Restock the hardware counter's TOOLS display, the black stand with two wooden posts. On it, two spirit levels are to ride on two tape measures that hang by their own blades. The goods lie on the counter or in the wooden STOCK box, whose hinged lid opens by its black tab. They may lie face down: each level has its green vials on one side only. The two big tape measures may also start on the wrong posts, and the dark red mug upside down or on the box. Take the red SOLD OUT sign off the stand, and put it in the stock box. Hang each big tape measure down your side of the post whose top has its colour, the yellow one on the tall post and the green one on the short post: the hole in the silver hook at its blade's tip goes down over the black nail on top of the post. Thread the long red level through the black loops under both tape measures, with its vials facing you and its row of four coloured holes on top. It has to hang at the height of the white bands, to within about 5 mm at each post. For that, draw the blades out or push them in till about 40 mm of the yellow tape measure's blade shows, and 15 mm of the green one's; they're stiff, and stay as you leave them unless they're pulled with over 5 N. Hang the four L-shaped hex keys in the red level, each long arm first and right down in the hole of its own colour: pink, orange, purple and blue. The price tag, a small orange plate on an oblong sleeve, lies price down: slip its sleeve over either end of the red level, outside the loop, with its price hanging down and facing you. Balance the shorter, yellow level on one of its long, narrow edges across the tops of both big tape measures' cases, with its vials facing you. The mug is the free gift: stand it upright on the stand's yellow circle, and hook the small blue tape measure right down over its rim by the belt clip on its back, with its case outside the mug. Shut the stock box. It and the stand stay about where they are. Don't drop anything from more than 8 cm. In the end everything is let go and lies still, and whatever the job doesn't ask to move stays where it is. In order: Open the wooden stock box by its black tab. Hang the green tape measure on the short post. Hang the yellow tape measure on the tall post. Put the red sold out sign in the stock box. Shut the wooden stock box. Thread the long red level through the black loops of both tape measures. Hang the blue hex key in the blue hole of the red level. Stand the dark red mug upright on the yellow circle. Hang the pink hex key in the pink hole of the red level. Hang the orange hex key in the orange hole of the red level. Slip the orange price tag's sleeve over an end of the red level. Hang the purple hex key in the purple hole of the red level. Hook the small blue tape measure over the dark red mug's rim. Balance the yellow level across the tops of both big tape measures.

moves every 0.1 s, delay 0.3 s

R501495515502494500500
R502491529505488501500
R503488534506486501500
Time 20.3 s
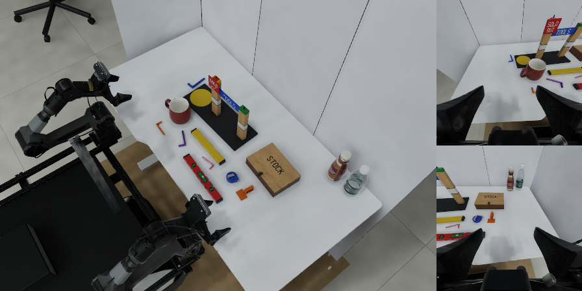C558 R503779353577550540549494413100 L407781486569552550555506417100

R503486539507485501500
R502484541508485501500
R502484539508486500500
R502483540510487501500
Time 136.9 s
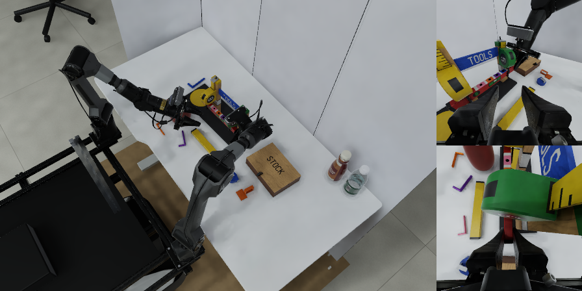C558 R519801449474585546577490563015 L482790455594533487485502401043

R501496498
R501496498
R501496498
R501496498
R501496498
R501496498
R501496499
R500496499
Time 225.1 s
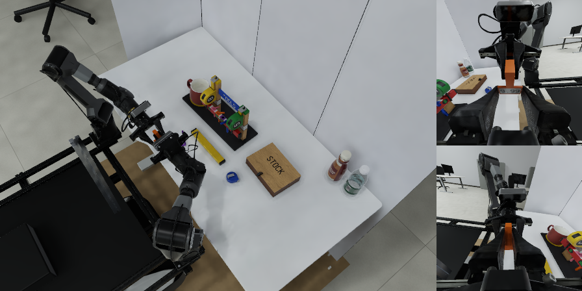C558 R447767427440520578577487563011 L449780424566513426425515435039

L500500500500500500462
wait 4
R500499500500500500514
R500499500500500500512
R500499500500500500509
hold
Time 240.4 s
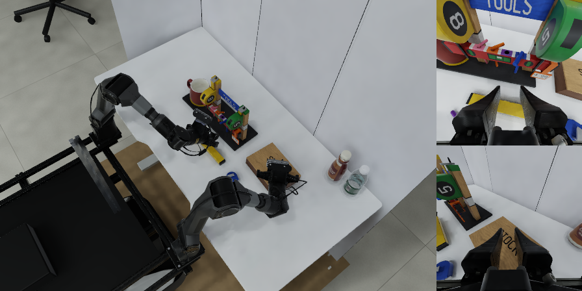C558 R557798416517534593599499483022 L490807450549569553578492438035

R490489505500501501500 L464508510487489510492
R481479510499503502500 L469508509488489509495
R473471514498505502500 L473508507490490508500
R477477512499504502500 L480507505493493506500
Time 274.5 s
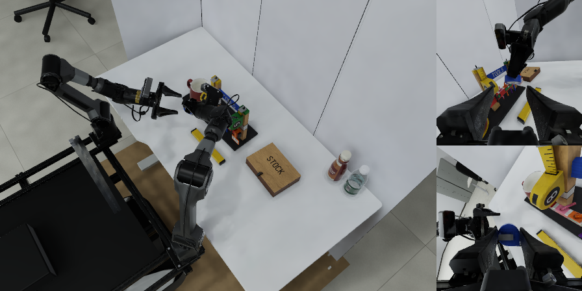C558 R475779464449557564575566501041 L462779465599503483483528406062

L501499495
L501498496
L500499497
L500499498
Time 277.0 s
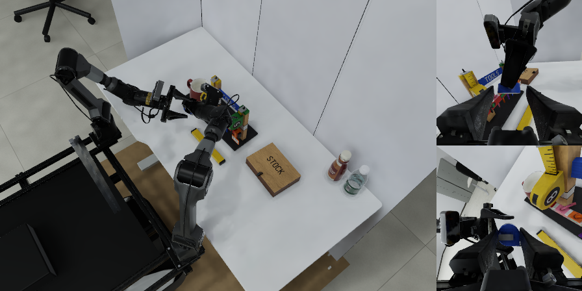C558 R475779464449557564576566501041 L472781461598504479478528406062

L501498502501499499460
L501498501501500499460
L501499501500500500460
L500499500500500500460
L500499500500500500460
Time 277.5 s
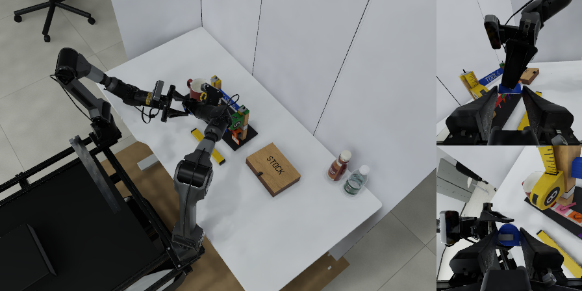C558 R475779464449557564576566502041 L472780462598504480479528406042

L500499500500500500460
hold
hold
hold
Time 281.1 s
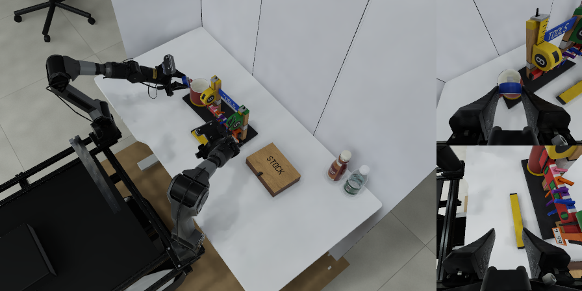C558 R491802434471582550585499553052 L465788500577557529519523404042

R519522497497495494500 L500507506495498507490
R514515499498497496500 L501505504497499505490
R509510499499499497500 L501506504493499509490
R506507499 L500508506488498513490
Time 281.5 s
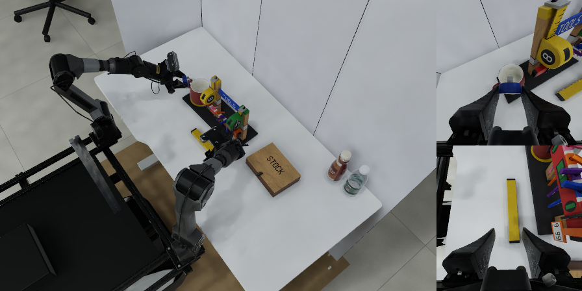C558 R497810433473585545580494559052 L464790502571566527520518404042

R505505499 L500509504485499514490
R504506499 L500509500485500514490
R504506499 L502510499489501509490
R503505499 L504510500494501505490
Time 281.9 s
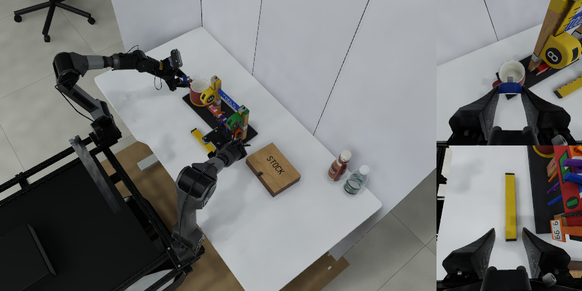C558 R499811433474586544579492561052 L464791503562575521521510403042

R502503499 L506510501498501502490
R501502499 L507510502
L506507502
L505504503
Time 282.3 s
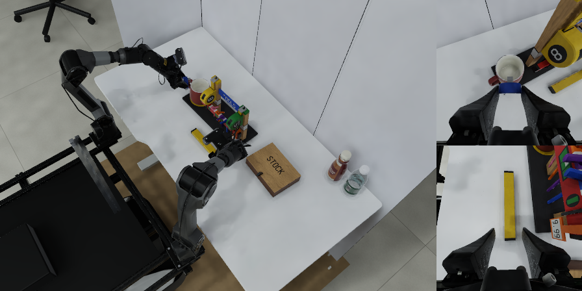C558 R500812433475586544579492560052 L464793503556582514520502402042

L504503502
L503503502
L503502502
L503502501
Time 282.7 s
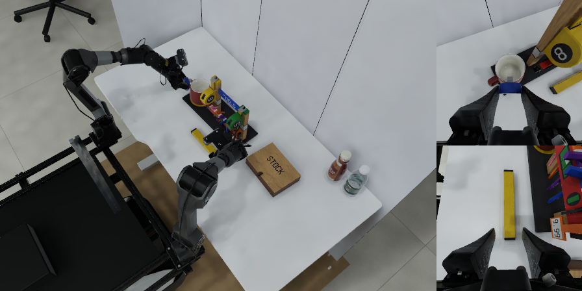C558 R500812433475586544579492560052 L465794503556582514521502402042

L503502501
L502501501
hold
hold
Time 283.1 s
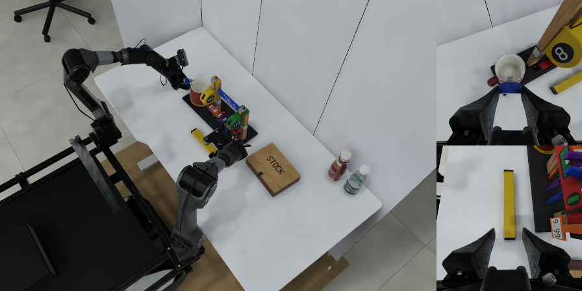C558 R500812433475586544579492560052 L465795503556582514520502402042

hold
L501502499500499500490
L502505499500498499490
L502505499
L501508498
L499510498
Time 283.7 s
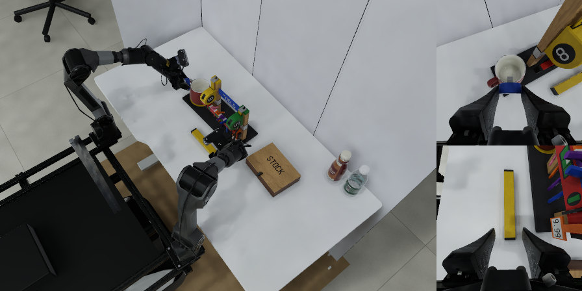C558 R500812433475586544579492560052 L466795504557581514521502402042

L498509498
L498510498
L499510498
L499509497
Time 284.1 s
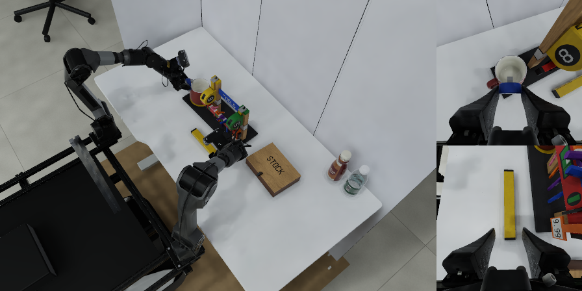C558 R500812433475586544579492560052 L466797504557581515522502402042

L499510497
L499510497
L499509497
L499509497
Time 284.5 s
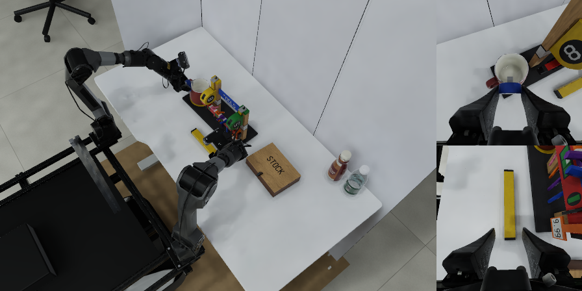C558 R500812433475586544579492560052 L466799504557581515523502403042

L498510497
L499510497
L499510497
L499511497
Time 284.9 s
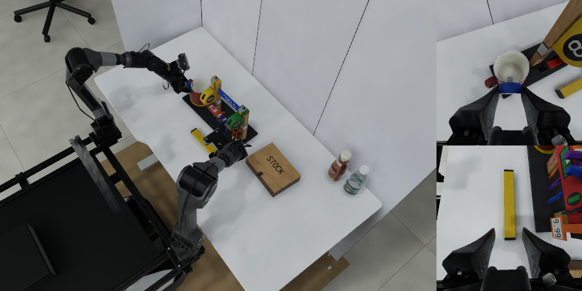C558 R500812433475586544579492560052 L466801504557581515522502403042

L499510497
L499507498
L499504497
L499503498
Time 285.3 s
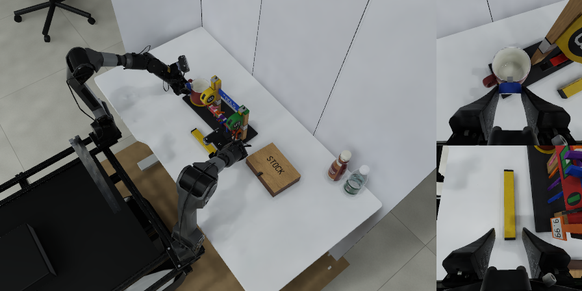C558 R500812433475586544580492560052 L466804504557581515522502403042

L499502498
L499502498
L499502498
L499502498
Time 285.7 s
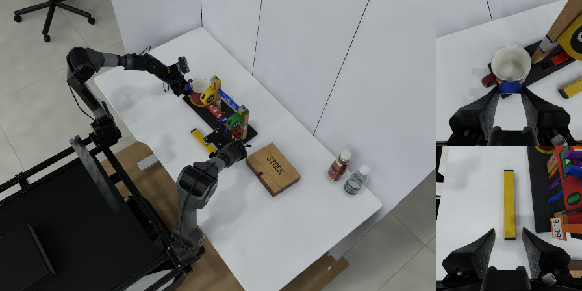C558 R500812433475586544580492560052 L466804504557581515522502403042

L499502498
L499502498
L500500500
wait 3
R498508505 L500500500500500500515
R496516510 L500500500500500500515
R495519513501500500500 L493491498500500500512
R493518513 L487482497
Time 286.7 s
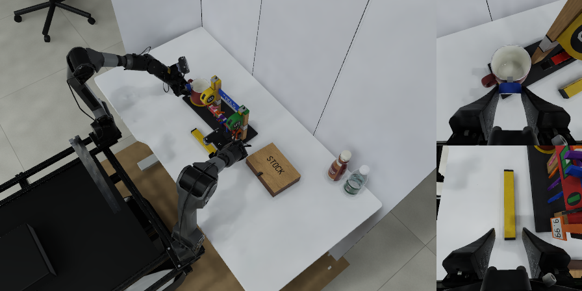C558 R500813433475587544580492560052 L466805504557581515522503402043

R493515512 L481475496
R493514511 L479470497
R495508508 L485478500
R496503505 L492486502
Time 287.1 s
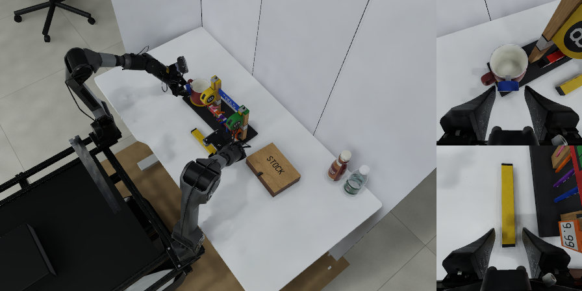C558 R499820436476587544580492560052 L463801502557581513520502402055

R497500503 L497492504
R497499502 L498493504
R497499502501500500460 L499493504
R497499502501500500460 L499493504
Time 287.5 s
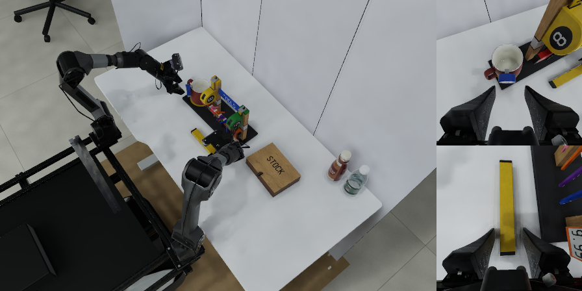C558 R499822438476586544580492560052 L460798501556582513520502402055

R498499502501500500462 L499494504
R499499501500500500473 L499496502
R499499501500500500473 L499498501
R499499500500500500473
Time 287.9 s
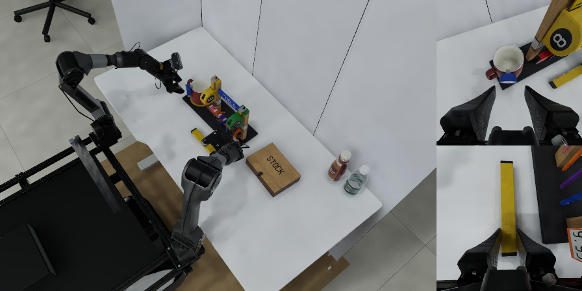C558 R498822438476586544580492560028 L460796501557581514521502402055

R496489497
R492479494
R488472493500503502490
R485470492499505504490
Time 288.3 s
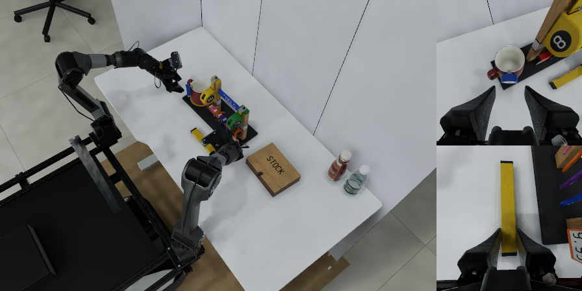C558 R498822438476586544580491560028 L459796502557581515521503402055

R483474493497510509490
R481478495495513512490
R481481496494516515490
R481480497494517515490
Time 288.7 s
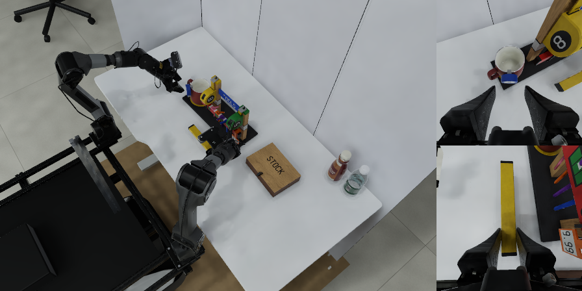C558 R494814436476586546583494555028 L459796502557581515521503402055

R481479498495518515490
R481478499495518515490
R481478499495518515490
R480479499495518516490
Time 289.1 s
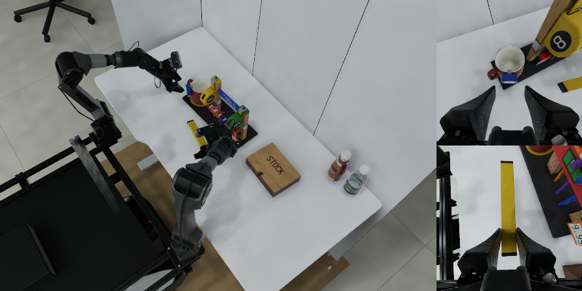C558 R488809435471585544592511538028 L459796502557581515521503402055

R480478499495518516490
R480478499495519516490
R480478499495519516490
R480479499495518516490
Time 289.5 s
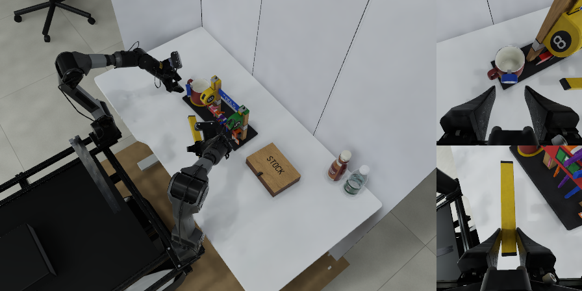C558 R482805435467582546594529517028 L459796502557581515521503402055

R480479498495518516490
R480479498495518516490
R480479498495518516490 L501499487504505496500
R481479499495518516490 L501498474509511492500
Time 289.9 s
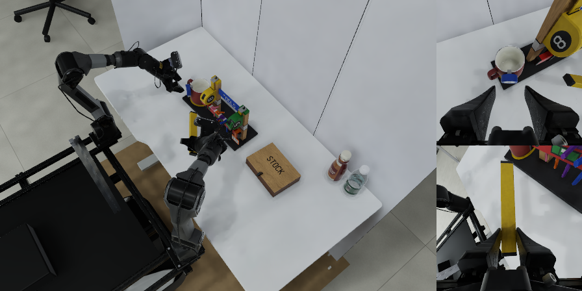C558 R476800434463579548589544495028 L459796502557581515521503402055

R481479499495519515490 L500499466512515489500
R481479499496519515490 L499499463514517487500
R482479499496519515490 L499498465514516486500
R484479501496519515490 L500497465514516485500
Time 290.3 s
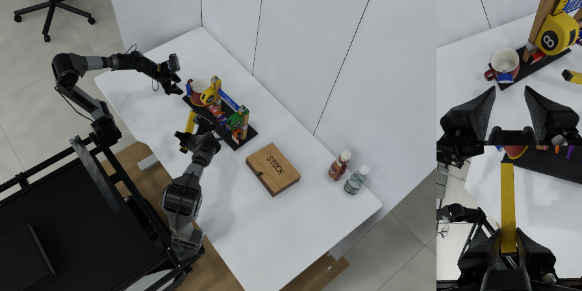C558 R468794433459576551575559472028 L459795494565574514511510401055

R484479502496519515490 L502496468514516484500
R484478502496520515490 L503495470514516484500
R486478503497520514490 L505493472514515483500
R489478504497519514490 L507491472513514483500
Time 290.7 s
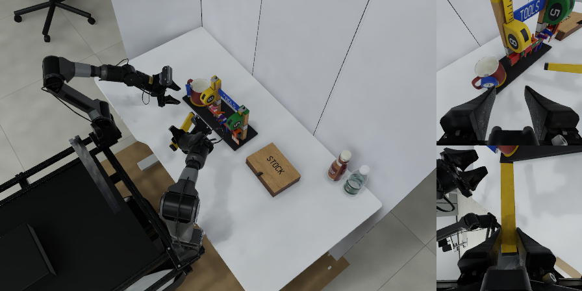C558 R462790431458573553560567456028 L459794485577563512497522402055

R495478507497518514490 L508488473512513482500
R500476511496518514490 L509486473513513482500
R507473517497518515490 L508484472513513481500
R512472521496517515490 L507483472514513481500
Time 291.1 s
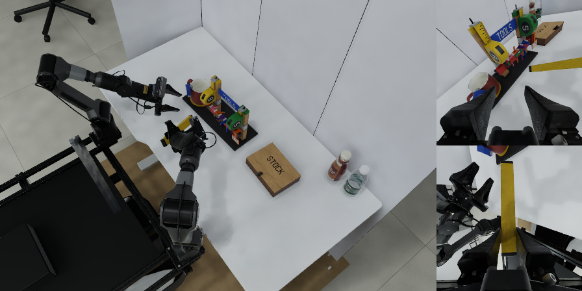C558 R456786431457570557537571440028 L461792476588546506486537408055

R517477523496514515490 L504486473512512482500
R518481522495512514490 L502488475511510485500
R517483519496510512490 L500491478509508487500
R511487512498506508490 L500497486506505493500
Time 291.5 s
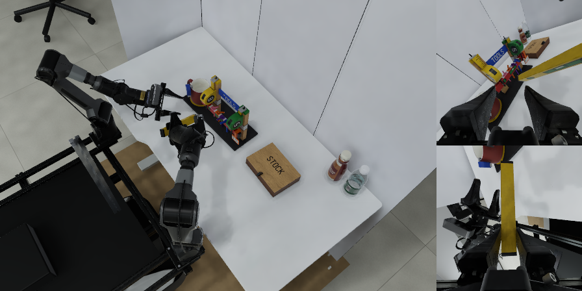C558 R458779436457566562512572431028 L464785467597525498484553417055

R510489510498505507490 L499498490504504494500
R510489510498504506490 L498499491503503495500
R510489510499505506490 L497499490503504495500
R509490509499504505490 L498500490504503495500
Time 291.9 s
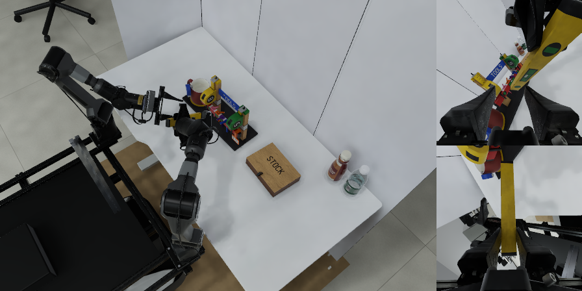C558 R461777441456564563498569428028 L464782462599514492485561422055

R508490508499504505490 L498501491503503496500
R508490508499503504490 L498500491503503496500
R508490507500503504490 L498500492502503496500
R508491507500503504490 L498501492503503497500
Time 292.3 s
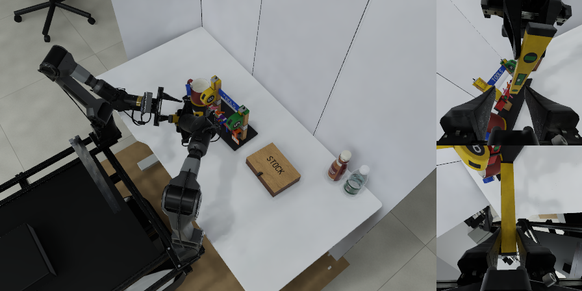C558 R463775444455563563491567426028 L464780460599508489486565426055

R506492505500503503490 L498503494502502498500
R504493503 L498504495
R503494502 L499505496
R503494502 L499506497
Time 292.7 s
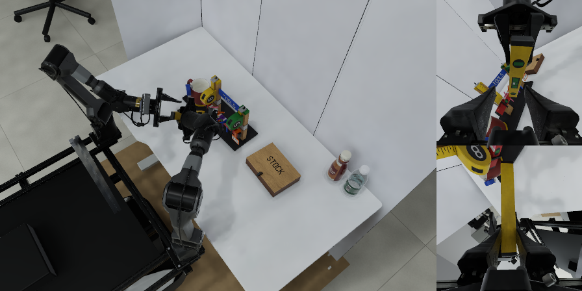C558 R465774445454562563486565426028 L463779458599504487488567427055

R503494502 L499506498
R503494502 L499506498
R503496501 L500504499
R502498500 L500502500
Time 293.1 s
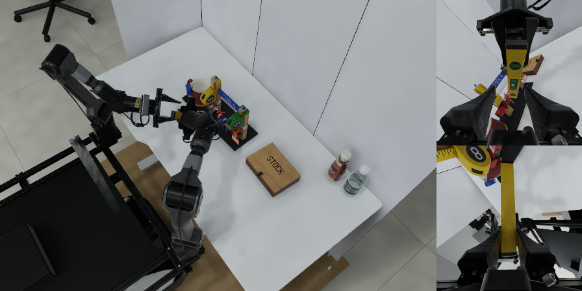C558 R465774445454562564485565426028 L463779458599504486487568427055

hold
hold
hold
L507500500
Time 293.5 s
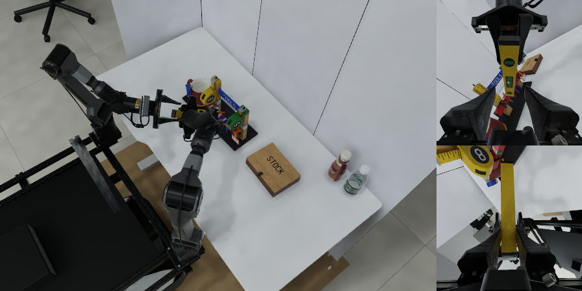C558 R466773446454562564485566426028 L463780457599504486487568428055

L514499499500501501500
L512497499
L513495499
L513496499
L511496500
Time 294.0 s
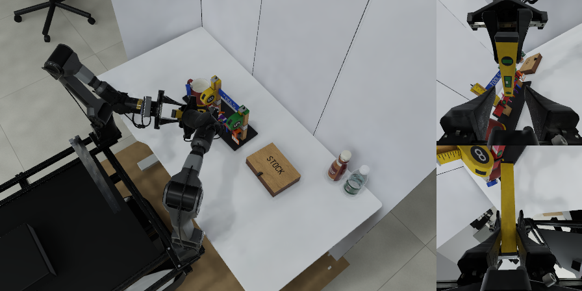C558 R466773446454562564485566426028 L466781457599506485485568428055

L510495500
L510495500
L510495500
L510495500
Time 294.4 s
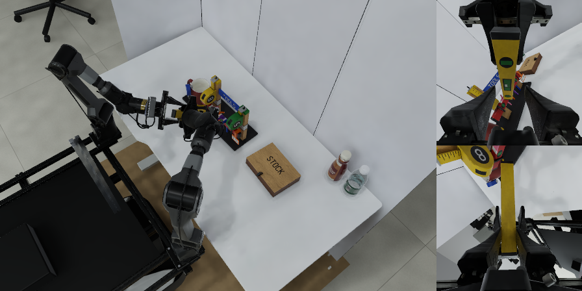C558 R466773446454562564485566426028 L469781456599507485484568428055

L510495500
L511495500
L508494501
L505494501
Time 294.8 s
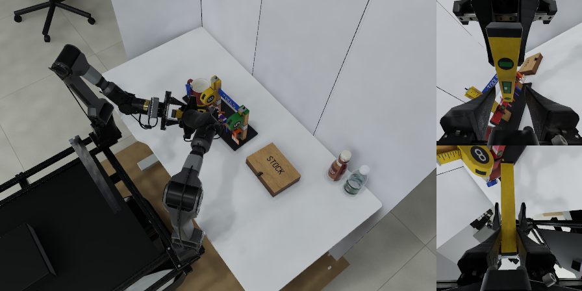C558 R466773446454562564485566426028 L472782456599507485484568428055

L503494501
L502495501
L503494501
L503494501
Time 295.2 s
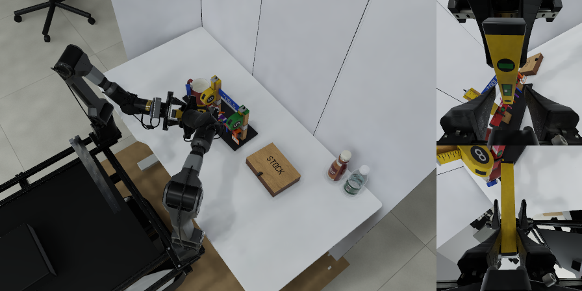C558 R466773446454562564485566426028 L473782456599507485484568428055

L502496501500500498460
L501498500500501499460
L500499500500501500461
L500500500500500500473
L500500500500500500473
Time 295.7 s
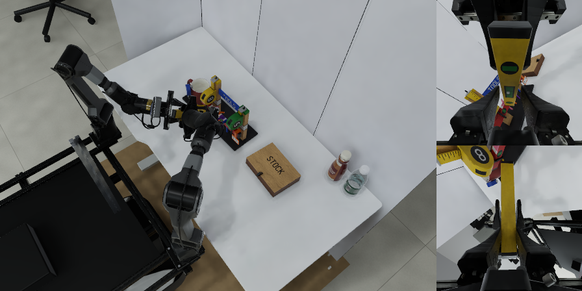C558 R466773446454562564485565426028 L473780456599505485485568428028

L500500500500500500473
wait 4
R500500500500499500514
R500500500500499500512
R500500500500499500509
hold
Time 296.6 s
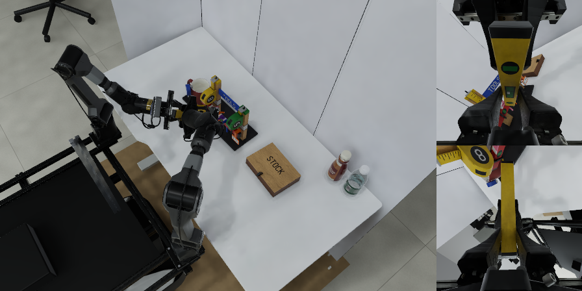C558 R466773446454562564484565426029 L473780456599505485485568428028

hold
hold
R506493490
R513484481
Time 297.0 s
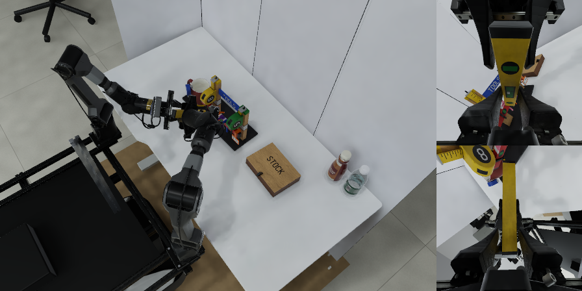C558 R466772446454561564486566426039 L473780456599505485485568428028

R519482474500503500500
R522483471500505499500
R527498473500509499500 L500498499493500500490
R530513474499512500500 L500496498487499501490
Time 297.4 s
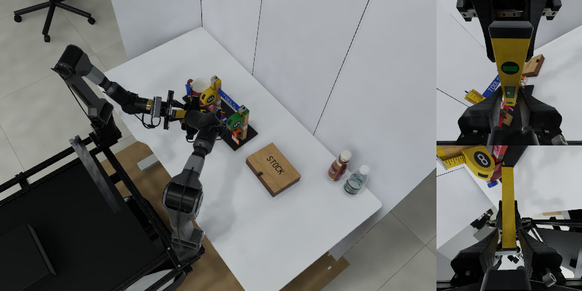C558 R469769442454561564484566426039 L473780456599505485485568428028

R525518480499511500500 L500496498486499501490
R526518483500512500500 L500495497484499501490
R529518484501514499500 L501493496481499500490
R527515486501512499500 L501493496483499500490
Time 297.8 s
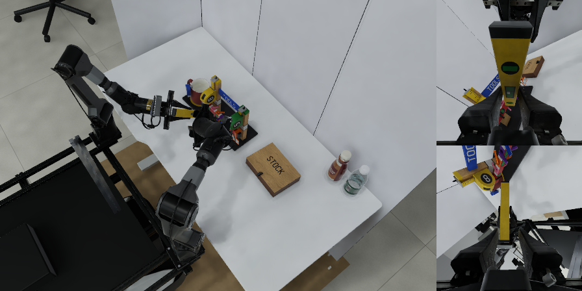C558 R479770432462562569475565428039 L473780456599505485485559421028

R528516485501513499500 L501492497482499500490
R530518483501514499500 L501491497481499500490
R526516485501513499500 L501491497483499499490
R516510491501508498500 L501490496481499499490
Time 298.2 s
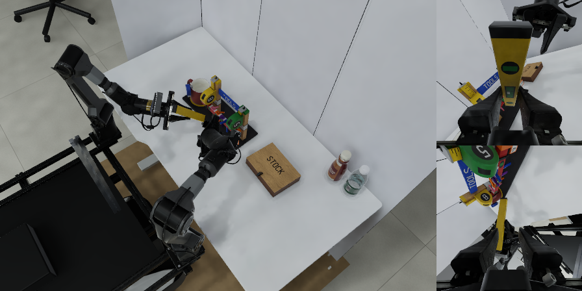C558 R487775428470562573466564431039 L473780455599505486485546412028

R507504496501504498500 L501490496478499499490
R503501498 L502489497475499500490
R502500499 L502489497474498500490
R502501499 L503489498474498500490
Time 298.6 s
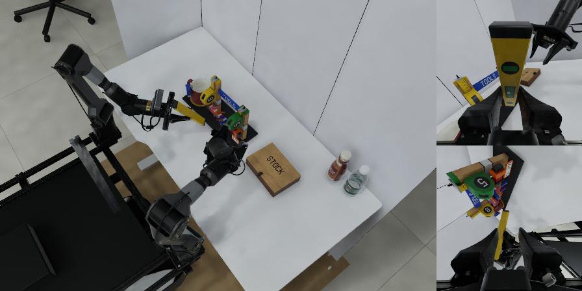C558 R493779424478562576460565435039 L474779453599504486486527405028

L504490498475498500490
L506490500475497500490
L507490500475497499490
L508490501475497499490
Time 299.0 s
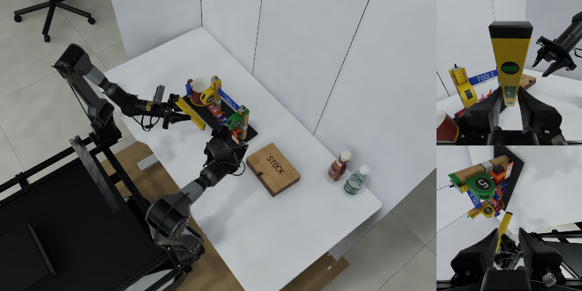C558 R493779424479562576460565436039 L474777452599502488488499401028

L509490501475497499490
L510490502475497499490
L510491503475496499490
L511491504475496499490
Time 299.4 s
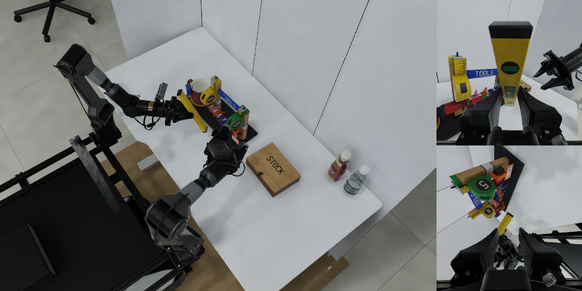C558 R493779424480561576460566436039 L477775452600501492493472404028

L512492505475495499490
L513492505475495498490
L513492506475495498490
L513492506475495498490
